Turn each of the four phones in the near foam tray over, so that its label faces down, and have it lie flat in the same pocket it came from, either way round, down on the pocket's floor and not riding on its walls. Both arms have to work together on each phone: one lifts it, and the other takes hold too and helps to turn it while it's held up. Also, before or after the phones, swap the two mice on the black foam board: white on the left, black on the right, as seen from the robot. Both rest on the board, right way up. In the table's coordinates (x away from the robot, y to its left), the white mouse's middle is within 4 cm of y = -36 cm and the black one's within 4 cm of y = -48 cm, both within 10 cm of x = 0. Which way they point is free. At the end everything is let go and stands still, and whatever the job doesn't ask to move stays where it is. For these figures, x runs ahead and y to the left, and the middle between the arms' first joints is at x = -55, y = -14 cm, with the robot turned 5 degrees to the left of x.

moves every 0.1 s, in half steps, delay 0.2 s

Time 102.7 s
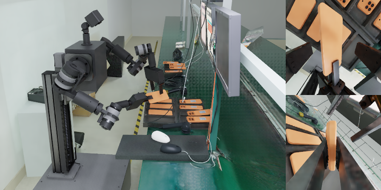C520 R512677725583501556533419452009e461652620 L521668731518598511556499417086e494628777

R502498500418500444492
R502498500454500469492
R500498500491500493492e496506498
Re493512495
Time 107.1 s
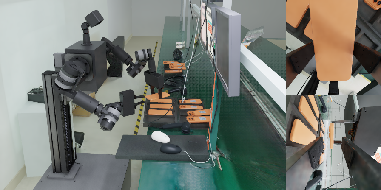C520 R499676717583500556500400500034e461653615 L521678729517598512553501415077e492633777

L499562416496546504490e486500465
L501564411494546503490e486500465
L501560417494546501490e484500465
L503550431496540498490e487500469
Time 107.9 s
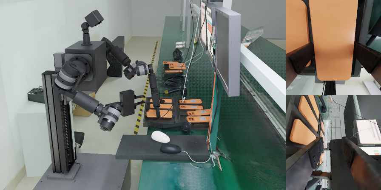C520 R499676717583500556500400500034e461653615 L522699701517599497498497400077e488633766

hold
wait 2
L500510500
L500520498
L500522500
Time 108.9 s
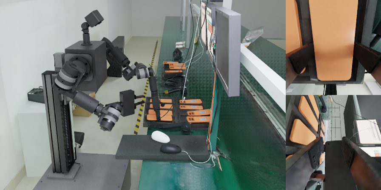C520 R499676717583500556500400500034e461653615 L523703700517598497498498400077e486635765

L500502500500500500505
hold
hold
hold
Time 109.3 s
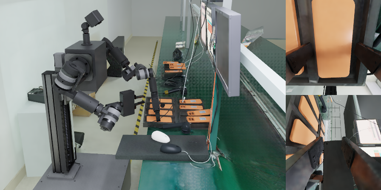C520 R499676717583500556500400500034e461653615 L523704701517599498499498400082e486636765

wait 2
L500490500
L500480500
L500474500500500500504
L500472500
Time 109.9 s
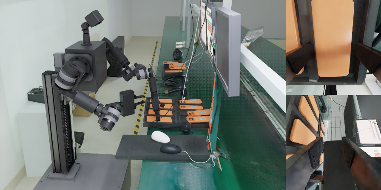C520 R499676717583500556500400500034e461653615 L522702701517599498498498400082e486636765

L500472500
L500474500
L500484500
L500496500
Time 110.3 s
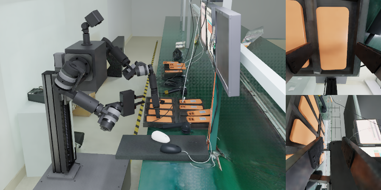C520 R499676717583500556500400500034e461653615 L522697701517599497497498400085e487633765

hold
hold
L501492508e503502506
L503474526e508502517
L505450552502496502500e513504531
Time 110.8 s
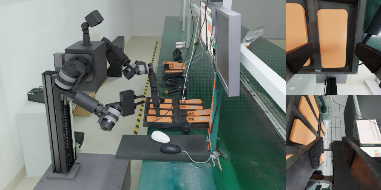C520 R499676717583500556500400500034e461653615 L522695700517599497497497400085e488633766

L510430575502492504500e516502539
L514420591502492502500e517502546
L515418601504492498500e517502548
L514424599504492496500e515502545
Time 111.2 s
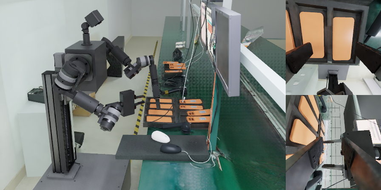C520 R499676717583500556500400500034e461653615 L523681715515599499501499400085e490633772

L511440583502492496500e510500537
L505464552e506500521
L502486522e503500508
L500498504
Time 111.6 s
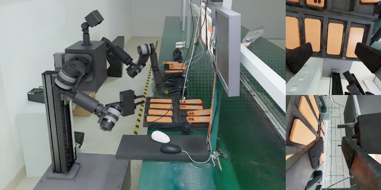C520 R499676717583500556500400500034e461653615 L525668732518598501506500400085e492634779

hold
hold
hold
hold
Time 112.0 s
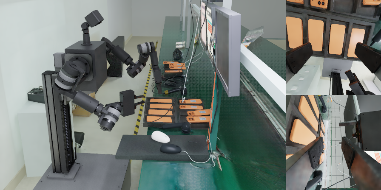C520 R499676717583500556500400500034e461653615 L525668732518598501507500400085e493634780

hold
hold
hold
hold
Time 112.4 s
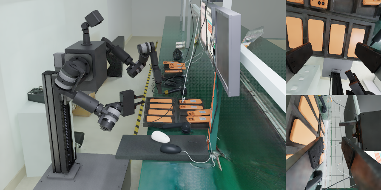C520 R499676717583500556500400500034e461653615 L525668732518598501507500400085e493634780

hold
hold
hold
hold
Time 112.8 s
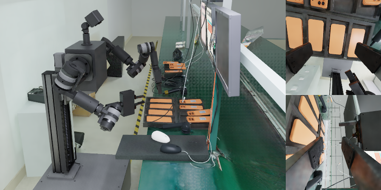C520 R499676717583500556500400500034e461653615 L525668732518598501507500400085e493634780

hold
hold
hold
hold
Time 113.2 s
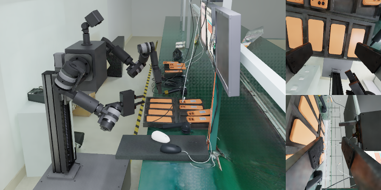C520 R499676717583500556500400500034e461653615 L525668732518598501507500400085e493634780

done
